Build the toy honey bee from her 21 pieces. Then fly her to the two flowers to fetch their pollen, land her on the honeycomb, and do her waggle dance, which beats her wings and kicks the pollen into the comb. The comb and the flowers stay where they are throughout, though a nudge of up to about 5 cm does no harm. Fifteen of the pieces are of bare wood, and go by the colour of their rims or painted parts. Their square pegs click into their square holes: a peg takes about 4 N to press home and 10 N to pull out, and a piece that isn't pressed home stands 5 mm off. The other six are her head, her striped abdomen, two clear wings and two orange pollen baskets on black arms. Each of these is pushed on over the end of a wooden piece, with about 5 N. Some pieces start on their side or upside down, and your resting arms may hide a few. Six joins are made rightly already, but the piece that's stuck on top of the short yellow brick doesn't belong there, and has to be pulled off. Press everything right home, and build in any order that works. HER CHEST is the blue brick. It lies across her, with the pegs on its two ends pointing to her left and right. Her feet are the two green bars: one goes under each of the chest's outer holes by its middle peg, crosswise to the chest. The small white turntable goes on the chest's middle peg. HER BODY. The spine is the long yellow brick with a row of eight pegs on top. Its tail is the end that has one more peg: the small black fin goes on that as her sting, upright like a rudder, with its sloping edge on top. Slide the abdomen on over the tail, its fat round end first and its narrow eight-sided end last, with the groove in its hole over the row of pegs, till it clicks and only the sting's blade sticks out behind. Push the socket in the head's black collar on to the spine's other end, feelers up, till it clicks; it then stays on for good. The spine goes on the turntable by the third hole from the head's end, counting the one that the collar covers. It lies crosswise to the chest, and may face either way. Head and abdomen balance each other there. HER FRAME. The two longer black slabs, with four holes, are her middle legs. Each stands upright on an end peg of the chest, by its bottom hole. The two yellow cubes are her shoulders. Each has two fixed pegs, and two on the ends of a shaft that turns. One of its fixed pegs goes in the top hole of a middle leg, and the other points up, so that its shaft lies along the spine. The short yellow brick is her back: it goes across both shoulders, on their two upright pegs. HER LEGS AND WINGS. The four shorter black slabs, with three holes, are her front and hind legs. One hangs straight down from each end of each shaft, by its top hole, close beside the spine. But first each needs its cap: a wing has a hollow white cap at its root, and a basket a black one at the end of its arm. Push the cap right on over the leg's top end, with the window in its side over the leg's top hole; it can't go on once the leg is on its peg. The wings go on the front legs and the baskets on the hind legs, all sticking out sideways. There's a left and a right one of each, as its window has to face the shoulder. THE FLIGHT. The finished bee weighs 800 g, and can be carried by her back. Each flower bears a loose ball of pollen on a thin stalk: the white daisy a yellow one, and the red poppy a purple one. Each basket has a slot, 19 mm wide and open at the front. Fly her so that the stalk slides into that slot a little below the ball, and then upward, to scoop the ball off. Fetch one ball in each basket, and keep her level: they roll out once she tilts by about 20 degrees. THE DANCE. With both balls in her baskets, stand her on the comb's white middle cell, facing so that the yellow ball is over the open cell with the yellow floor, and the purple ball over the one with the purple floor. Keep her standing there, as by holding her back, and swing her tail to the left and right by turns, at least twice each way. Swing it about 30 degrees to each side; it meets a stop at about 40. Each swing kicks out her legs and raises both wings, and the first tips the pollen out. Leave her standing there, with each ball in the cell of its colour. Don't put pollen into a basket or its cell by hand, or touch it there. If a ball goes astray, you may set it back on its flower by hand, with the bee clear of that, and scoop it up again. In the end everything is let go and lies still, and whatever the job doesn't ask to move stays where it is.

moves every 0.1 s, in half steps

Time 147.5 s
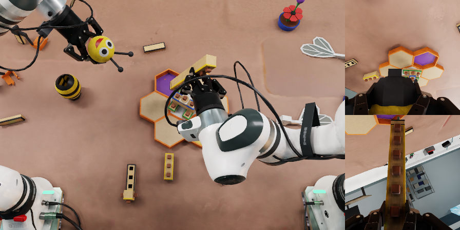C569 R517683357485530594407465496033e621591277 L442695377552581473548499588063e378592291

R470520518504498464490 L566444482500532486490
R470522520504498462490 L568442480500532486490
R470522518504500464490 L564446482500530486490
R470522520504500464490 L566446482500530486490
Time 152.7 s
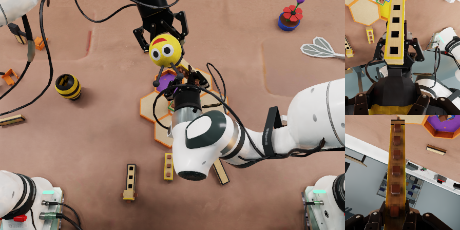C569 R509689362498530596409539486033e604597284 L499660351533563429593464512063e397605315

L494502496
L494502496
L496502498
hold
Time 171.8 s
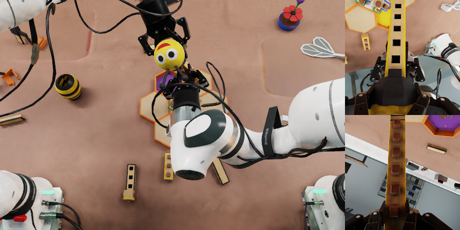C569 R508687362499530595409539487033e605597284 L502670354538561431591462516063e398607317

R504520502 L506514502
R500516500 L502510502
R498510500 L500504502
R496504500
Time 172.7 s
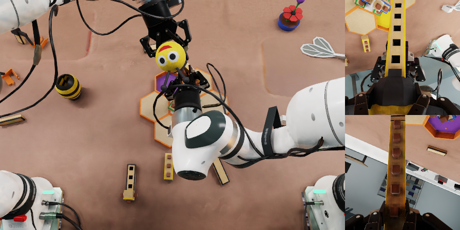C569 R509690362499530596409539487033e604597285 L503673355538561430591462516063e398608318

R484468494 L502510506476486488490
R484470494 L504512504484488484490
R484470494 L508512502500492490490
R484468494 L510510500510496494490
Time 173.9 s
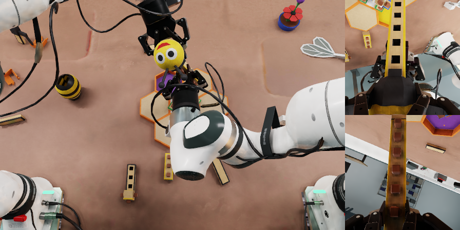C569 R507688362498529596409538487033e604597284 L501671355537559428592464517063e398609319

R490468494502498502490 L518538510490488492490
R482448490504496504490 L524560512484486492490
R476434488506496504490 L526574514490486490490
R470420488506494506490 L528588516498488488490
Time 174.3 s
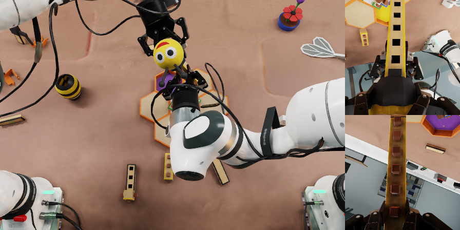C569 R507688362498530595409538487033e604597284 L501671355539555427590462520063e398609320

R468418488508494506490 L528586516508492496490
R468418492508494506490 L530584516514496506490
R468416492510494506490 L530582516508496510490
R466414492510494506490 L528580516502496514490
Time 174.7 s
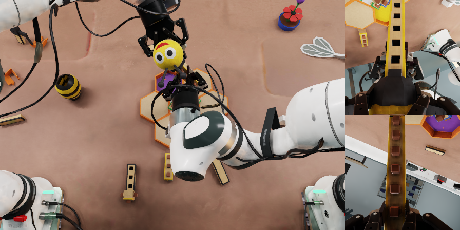C569 R508689361499530595409538487033e604597284 L501672355539555427590461519063e398609320

R474430496508494504490 L526566514502494508490
R480444498508496504490 L522552514502492502490
R482448500508496504490 L522550514504492500490
R488458500506496502490 L520540512504492500490
R492466502506496502490 L518532512504492500490
R494474504504498500490 L518526510504492500490
R498480504 L516520510504492500490
R500486504 L514516508504494500490
R502492506 L514512508504494500490
R504498506 L512508508504494500490
R508504506502498498490 L512502506504494500490
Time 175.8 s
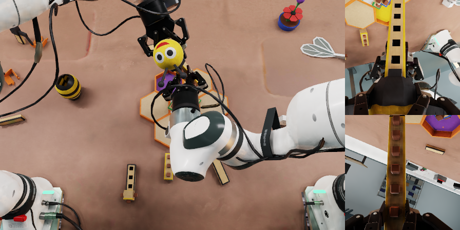C569 R508688361499530595408538487033e604597284 L501671355539556427590462519063e398609320

R508506506 L512502506504494500490
R508506506 L510504506504494500490
R508508506 L510504506504494500490
R508508506 L510506506504494500490
R508510506 L510506506504494500490
R508510506 L510508506504494500490
R508510506 L510508506504494500490
R508510504 L510508506502494500490
R508510504 L510508504502494500490
R510516504 L510502504504494500490
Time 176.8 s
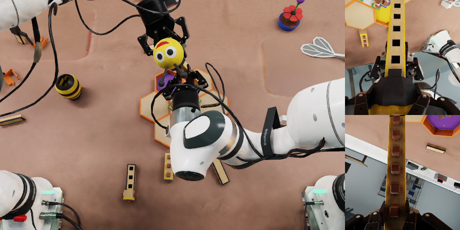C569 R508688362499529596409538487033e604597284 L502671355539556427590461519063e398608319

R510522504498500498490 L508498502502494500490
R510524502 L506494500
R512528500 L504490498
R514532502 L502486498
R514532500 L502486498
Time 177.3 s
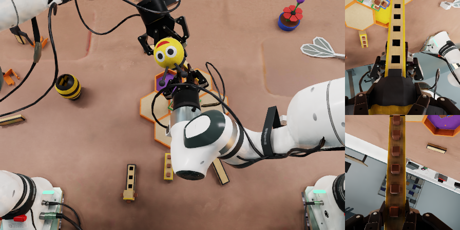C569 R508688362499529596409538487033e604597284 L502671356540557428590461519063e398608319

R514532500 L502486498
R514532500 L502488498
R514534500 L502488498
R514534500 L502488496
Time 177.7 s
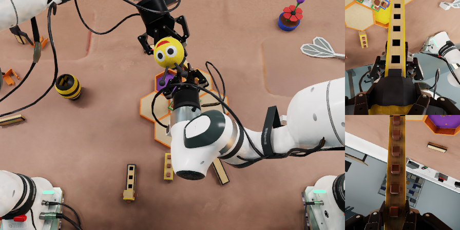C569 R508687363499528596409539487033e604597284 L502670356540557428590461519063e398608319

R512536498 L502490496
R512538498494500498490 L502490496
R514538498494502498490 L502492496
R514538498494502498490 L502492496
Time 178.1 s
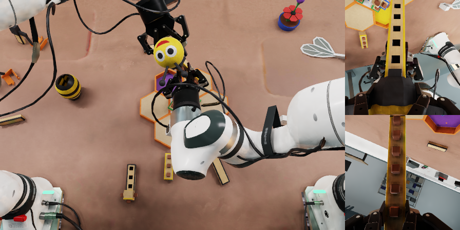C569 R508687363498528596409539487033e604597284 L502670356540558429590461520063e397608318

R514540498494502496490 L504494496
R514540498494502496490 L504494496
R514540498494502496490 L504494496
R512534498 L502496498498498500490
R510528498496502498490 L502496498
R508522500 L502498500498500498490
R506516500498500498490 L502500500
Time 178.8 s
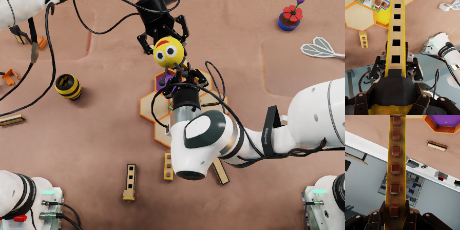C569 R508686363498528596409538487033e604597284 L502669355540558429590461520063e397607318

R504510500 L502504502
R502504500500500500490 L502506502498502498490
R502506500 L502506502498502498514
R502508500 L502508502498502498513
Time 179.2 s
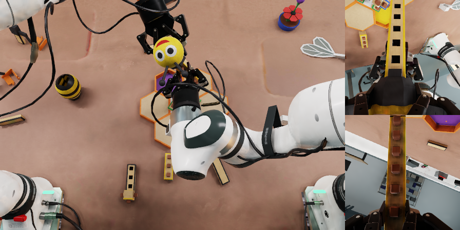C569 R508686363498527596409538487033e604597284 L502669355541558430590461520066e397607318

R502508500 L502508502498502498513
R504508502 L498512502500504500507
R506510504 L494520504
R506510504 L494520504
R506510504 L494520504
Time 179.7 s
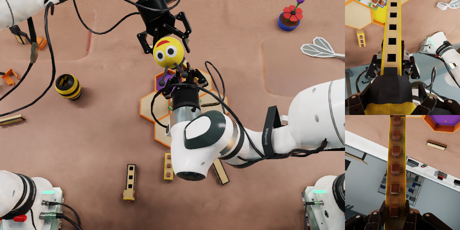C569 R507686362498527596409538487033e604597284 L503668355542557429589460521076e397607317

R506508504 L494518504
R504506504 L494516504
R504504504 L494512504
R502502504 L494506504
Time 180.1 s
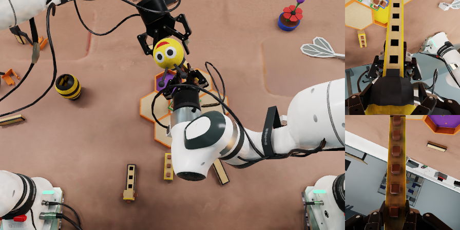C569 R508687362498528596409539487033e604597284 L502670355541557429590461521076e397608318

R502500504 L488490516
L482476528
L476466540
L470462548
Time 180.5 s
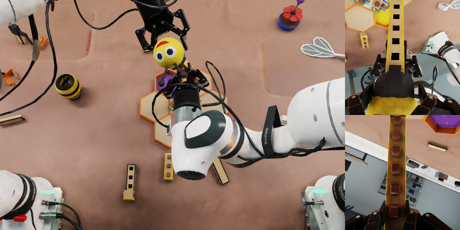C569 R508687363498528596409539487033e604597284 L500667358540558429590460518076e397608320

L464460550
L460456546500498502500
L444456536504498506500
L428454524508496510500
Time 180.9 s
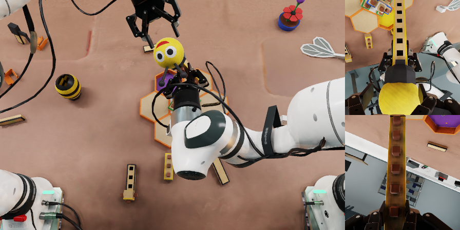C569 R508687363498528596409538487033e604597284 L494661365539559430590460517076e396609322

L430460514510496510500
L418472504512496512500
L408484498516496514500
L404496492516496512500
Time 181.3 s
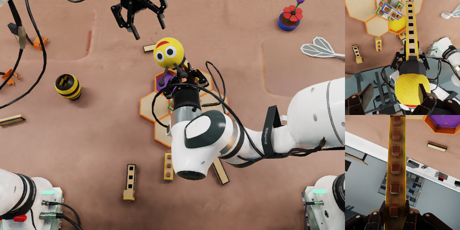C569 R508687363498528596409538487033e604597284 L484658369537566434592464515076e393607319

R500504498492508498490 L400516486516496510500
R502508498484516496490 L396534482516498510500
R502512498478524496490 L400546482516498510500
R500516498474528494490 L410560484516496508500
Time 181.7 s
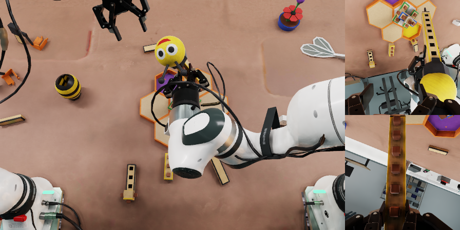C569 R509687363503533594408537490033e604597285 L471662369532572439594468511076e389602313

R496520498472530492490 L418570484516496506500
R498524498472530490490 L424572484514496506500
R500528496468532490490 L444552482510496504500
R500532494464536490490 L462530482506496502500
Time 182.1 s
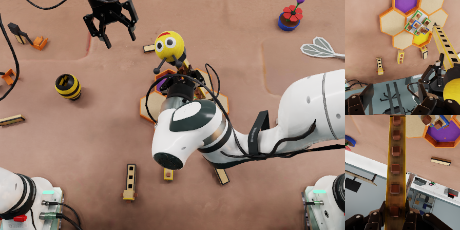C569 R509690362515545588407537497033e601599287 L463671369530576442595470510076e387599309

R500532492460538492490 L476512484506496500500
R498532492456538494490 L482504486506496500500
R496534490454538496490 L484500488506496500500
R496534490454536496490 L484500488504496500500
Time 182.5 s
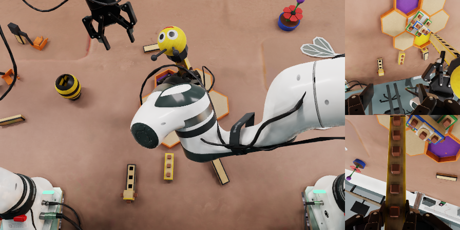C569 R510693362530560574407537507033e596602290 L462671369530577443595470510076e386598307

R496534486452536498490 L484502488
R494536484452534500490 L486504488
R494536482450534502490 L492506492
R492534480450532504490 L498506494
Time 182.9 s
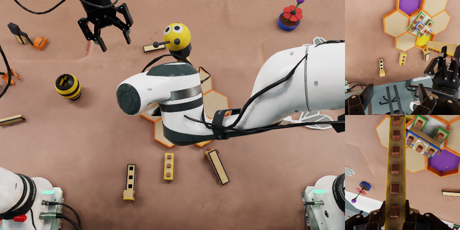C569 R511697362539575554408536516033e593606295 L460671367531578445595470511076e385596304

R492534478450530508490 L504504498
R490532476448530510490 L506500502
R492532474448528512490 L506498504
R492530474450526514490 L508496504
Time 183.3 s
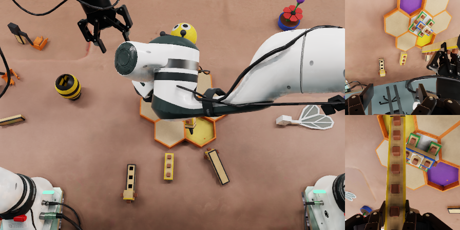C569 R511702362539587531409533523033e592609301 L459672367530578445595471511076e385596303

R490528474450526518490 L508496504
R488528472450526520490 L508496504
R484528472452524524490 L508496504
R480528472454522528490 L508496504
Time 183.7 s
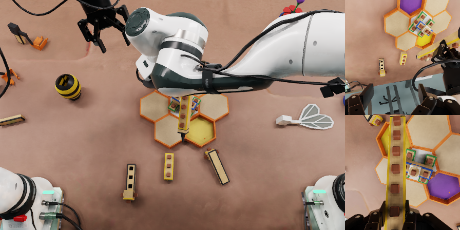C569 R513706361533594508409529531033e594611307 L459672367530578445595471511076e385596303

R478528472456522530490 L508496504
R480528472456522532490 L506498504
R482528470458522534490 L506498502
R486530470460522536490 L504500502
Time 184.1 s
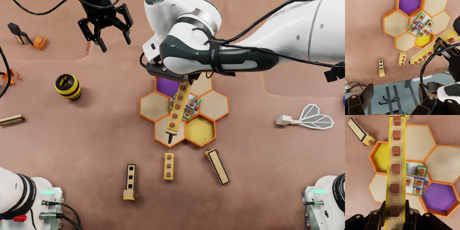C569 R511709361517598487410521539033e598611312 L460672368531578445595470511076e385596304

R488528468462522538490
R492524466464522540490
R496520464468522540490
R498518464472520538490 L500498496
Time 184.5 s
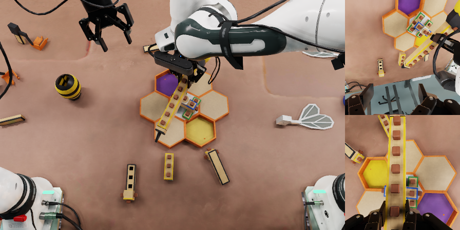C569 R509715361496595470413511547033e604610316 L460672368531577445595470511076e385597304

R502524464480514530490 L500498496
R502526466486510520490 L500498496
R500524466490506514490
R494520466492502510490
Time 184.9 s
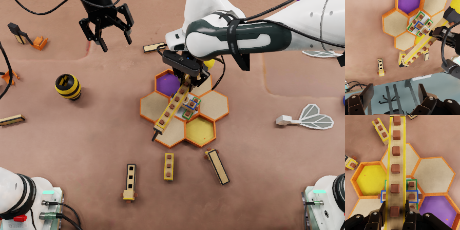C569 R511721360487593466415507552033e607610317 L460672368531577444595470511076e385597304

R492514470494500510490
R490510472494500508490
R490510476494500508490
R490510478492500508490
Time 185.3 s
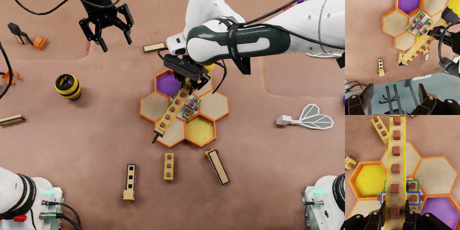C569 R511724359486593467415506552033e607610317 L460672368531577444595470511076e385597304

R488512480492500508490
R488514480492500508490
R486512482492498508490e492502498
R484508482492498508490
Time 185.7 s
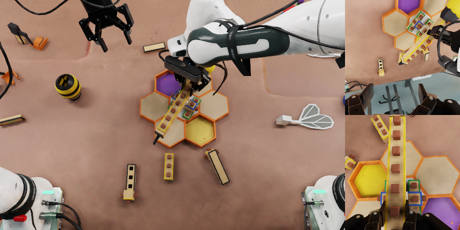C569 R511726359486593466415506552033e607610317 L460672368531577444595470511076e385597304

R484504482494500508490
R484500482494500508490
R482500482494500508490
R484498482494500506490
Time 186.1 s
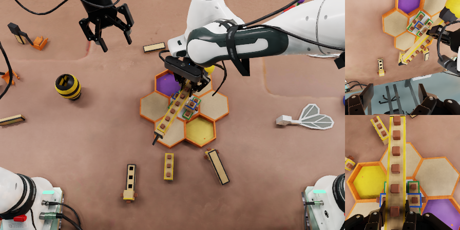C569 R511726358485592465415506552033e606610317 L460672368531577444595470511076e385597304

R488500486496500504490
R492500490
R496498494
hold
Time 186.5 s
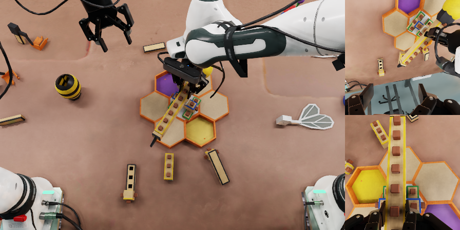C569 R509726356483592464415505552033e606610317 L460672368531577444595470511076e385597304

hold
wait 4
R502504498500500502490
R500510496
R502510496
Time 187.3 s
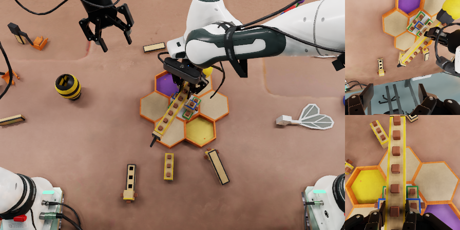C569 R509727356483592464415505552033e606610317 L460672368531577444595470511076e385597304

R502508496
R500506498
hold
R500504500
R500504500
R500504500
R500504500
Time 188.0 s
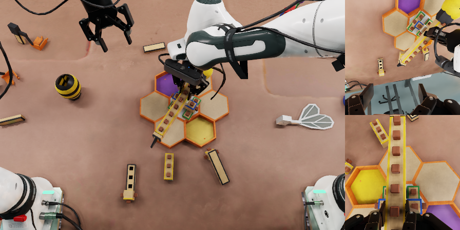C569 R509728356483592464415504552033e606610317 L460672368531577444595470511076e385597304

R500504500
R498504500
R498506500
R498504502
R498506502
R498506502
R498506502
R498506502
R498506502
R498506502
R498506502
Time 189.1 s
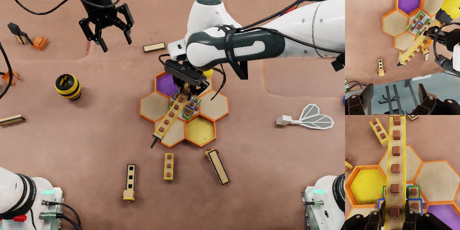C569 R509729356482592464415504552033e606610317 L460672368531577444595470511076e385597304

R498506500
R498506500
R498508500
R498510500
R498510500
R498510500
R498510500
R498510500
R498510500
R498510500
R498510500
R498510500
R498496500
R500484500
R498486500
R496488500
R496490500
R496490500
R494490500
R496490500
R496490500
R496490500
R496490500
R496490500
R498492500
R500494500
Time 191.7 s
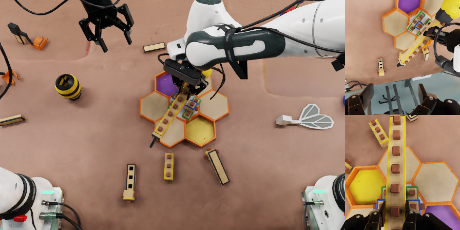C569 R508728356482592464415503552033e606610317 L460672367531577444595470511076e385597304

R504498498
R504498498
R504498498
hold
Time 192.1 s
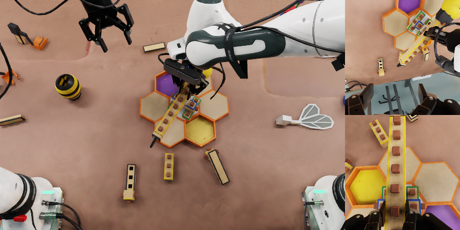C569 R509728356482591464415504552033e606610317 L460672367531577444595470511076e385597304

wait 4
R500502500
hold
hold
R500504500
R500504500
R500504500
R500506500
R500506500
R500506500
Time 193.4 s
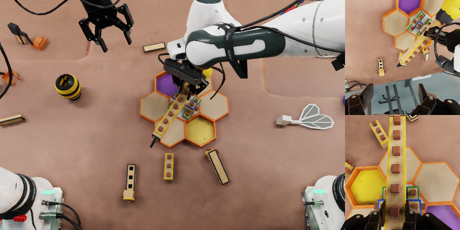C569 R509728356482591463415505552033e606610317 L460672367531577444595470511076e385597304

R500506500
R500504500
R500504502
hold
R498504502
R498504502
R498506502
R498506502
R498506502
R498506502
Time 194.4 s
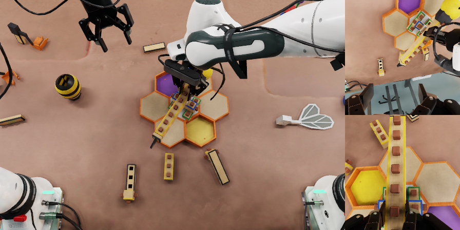C569 R509729355483591463415505552033e605611318 L460672368531577444595470511076e385597304

R498508504
R500506502
R500506500
R502506500
R500504500
R500504500
R502504500
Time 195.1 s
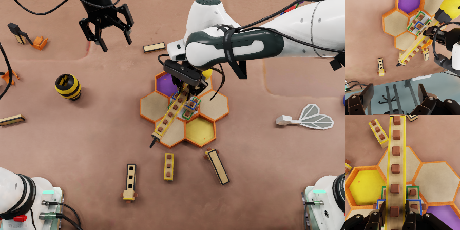C569 R509729356482591463415505553033e605611318 L460672368531577444595470511076e385597304

hold
hold
hold
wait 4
R502516500
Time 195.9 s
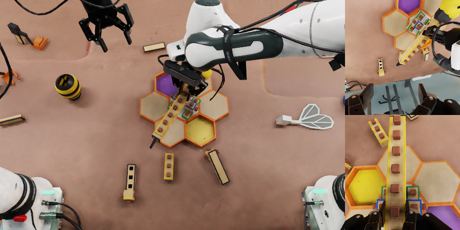C569 R509730356482591464415504552033e605611318 L460672368531577444595470511076e385597304

R502534500
R504542498496502496490
R506546498494504492490
R506548496498502494490
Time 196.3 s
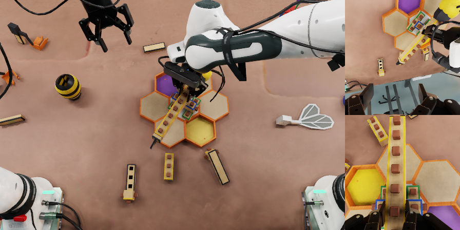C569 R509732356482592464415504553033e605612318 L460672368531577444595470511076e385597304

R500500500500500500490
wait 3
R500504500
R500506500
R500506500500500500514
R500506500500500500513
